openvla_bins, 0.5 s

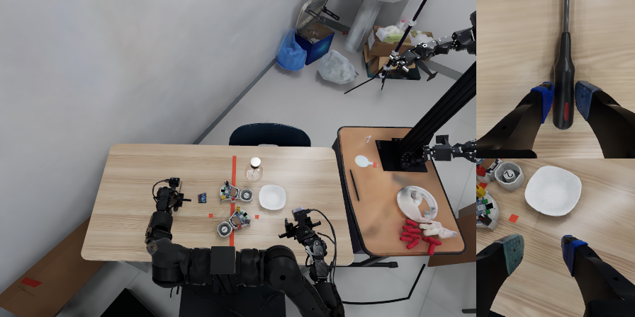R 211 239 1130, -24 -31 92, 95 -27 16, 33. L -292 207 1346, 1 30 95, 100 7 -4, 20. Camera 1291, 1 -49 -87

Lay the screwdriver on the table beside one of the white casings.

128 128 128 128 128 128 88 128 126 124 127 128 128 0
